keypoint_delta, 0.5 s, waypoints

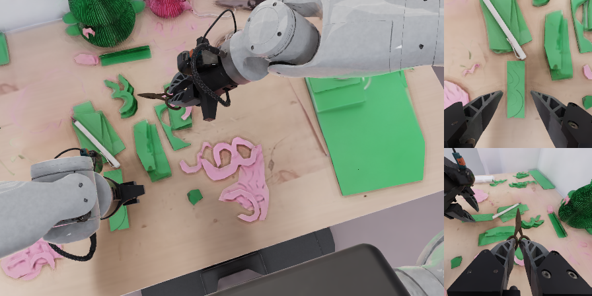R -87 678 289, -72 69 -6, -8 0 100, 12. L -210 759 109, -3 99 14, 98 0 20, 52. Camera 786, 0 96 27, 100 0 0

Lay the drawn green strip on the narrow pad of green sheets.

R500500500499500512501500488 L499511500495499499504499501
